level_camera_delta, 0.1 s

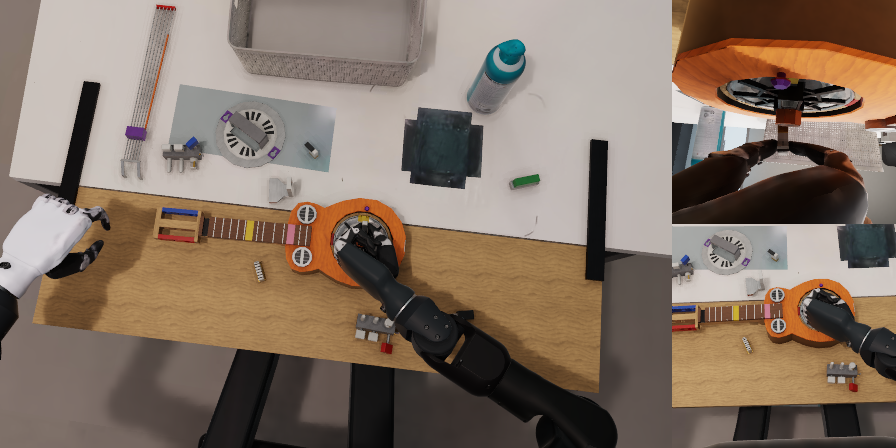R 50 955 196, 13 49 86, -99 7 10, 8, tips -16 99 166, -15 135 175, -33 104 137, -39 104 115, -53 104 115. L -345 863 158, 52 85 -3, 45 -25 85, 21, tips 42 109 147, 41 159 145, 50 116 106, 63 116 91, 86 113 82. Camera 1038, 0 98 20, 100 0 0

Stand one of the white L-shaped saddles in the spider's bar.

R500503499500499500492t500500500i500500500 L500500500500500500501t500500500i500500500l500500500
